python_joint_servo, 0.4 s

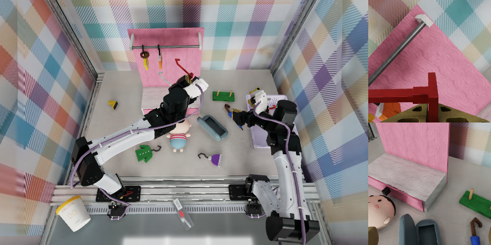R joints -5 47 52 -30 -37 -12, 277 -233 309, 79 51 -34, 53 -85 -5, 79. L joints -56 89 79 6 -44 41, 357 -14 388, 98 -22 -5, -19 -71 -68, 4. Camera -161 1 954, 50 0 -87, -1 -100 -1
right.servo_j([-0.092, 0.820, 0.911, -0.522, -0.641, -0.218])
right.gripper.move(0.079)
left.servo_j([-0.972, 1.561, 1.385, 0.110, -0.760, 0.721])
left.gripper.move(0.004)

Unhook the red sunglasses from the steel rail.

right.servo_j([0.146, 0.745, 0.716, -0.180, -0.560, -0.023])
right.gripper.move(0.080)
left.servo_j([-1.018, 1.473, 1.308, 0.054, -0.740, 0.451])
left.gripper.move(0.000)
